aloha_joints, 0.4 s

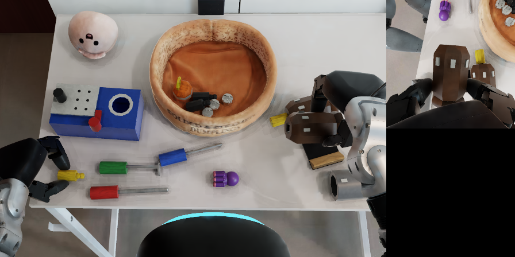R joints -31 -42 19 0 -41 28 47, 338 -172 102, -20 27 -94, 96 22 -14, 47, tips -17 55 129, -18 112 126, -50 44 58. L joints 2 51 -10 6 17 6 -7, 271 259 28, 3 -47 -88, 100 1 4, 16, tips 7 72 122, 9 95 128, 46 41 54. Camera 1 3 849, 40 4 -92, 3 -100 -3
[0.027, 0.884, -0.177, 0.107, 0.294, 0.112, -0.119, 0.17, 0.007, 0.072, 0.122, 0.009, 0.095, 0.128, 0.046, 0.041, 0.054, -0.535, -0.728, 0.335, -0.009, -0.720, 0.484, 0.822, 0.50, -0.017, 0.055, 0.129, -0.018, 0.112, 0.126, -0.050, 0.044, 0.058]

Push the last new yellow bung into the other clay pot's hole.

[-0.045, 0.934, -0.191, -0.277, 0.311, 0.506, -0.297, 0.00, 0.007, 0.072, 0.122, 0.010, 0.095, 0.128, 0.046, 0.041, 0.054, -0.535, -0.728, 0.335, -0.009, -0.720, 0.484, 0.822, 0.00, -0.017, 0.056, 0.129, -0.018, 0.113, 0.126, -0.050, 0.044, 0.058]
